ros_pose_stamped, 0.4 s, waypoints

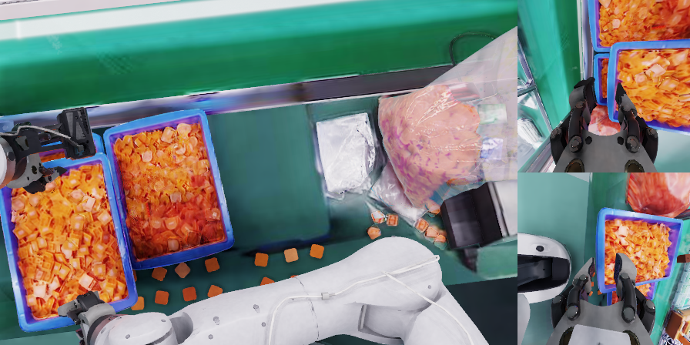R 244 271 183, 25 54 -81, 92 12 36, 35. L 491 292 183, 24 -28 -93, -97 -12 -21, 34. Camera 240 6 1151, 19 -2 -98, -12 -99 0
right_pose: {position: {x: 0.2441, y: 0.2707, z: 0.1826}, orientation: {x: -0.591, y: -0.744, z: -0.302, w: 0.075}}
right_gripper: {position: 0.0349}
left_pose: {position: {x: 0.4906, y: 0.2916, z: 0.1831}, orientation: {x: 0.725, y: -0.663, z: 0.184, w: 0.022}}
left_gripper: {position: 0.0343}

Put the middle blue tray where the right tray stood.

right_pose: {position: {x: 0.2360, y: 0.2903, z: 0.1805}, orientation: {x: -0.591, y: -0.744, z: -0.302, w: 0.073}}
right_gripper: {position: 0.0354}
left_pose: {position: {x: 0.4824, y: 0.3100, z: 0.1823}, orientation: {x: 0.725, y: -0.663, z: 0.185, w: 0.028}}
left_gripper: {position: 0.0354}
